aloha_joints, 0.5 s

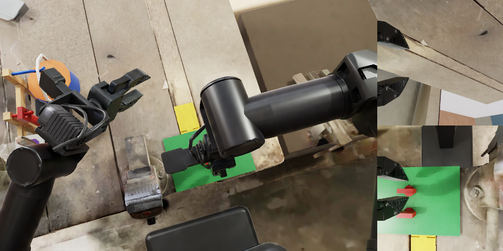R joints -89 -31 89 -122 -91 89 -6, 300 -77 50, 0 1 -100, 100 0 0, 30. L joints -35 42 -32 -110 147 14 59, 523 55 153, 44 -63 -64, 37 -52 77, 54. Camera 206 16 890, 24 -6 -97, -26 -97 0
[-0.608, 0.728, -0.566, -1.925, 2.558, 0.238, 1.037, 0.53, -1.549, -0.540, 1.551, -2.123, -1.581, 1.557, -0.102, 0.29]

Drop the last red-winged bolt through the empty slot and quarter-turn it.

[-0.608, 0.728, -0.566, -1.925, 2.558, 0.238, 1.037, 0.53, -1.678, -0.977, 1.599, -2.374, -1.328, 1.264, 0.225, 0.39]
